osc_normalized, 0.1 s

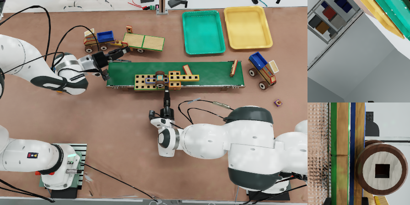R 360 -27 89, 100 -1 1, -1 0 100, 31. L 513 171 250, 42 -91 0, 64 29 -71, 43. Camera -22 4 1024, 31 4 -95, 1 -100 -4

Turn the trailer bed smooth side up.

[0.003, -0.001, 0.001, 0.000, 0.000, 0.000, 0.30, 0.000, 0.000, 0.000, 0.000, 0.000, 0.000, 0.03]
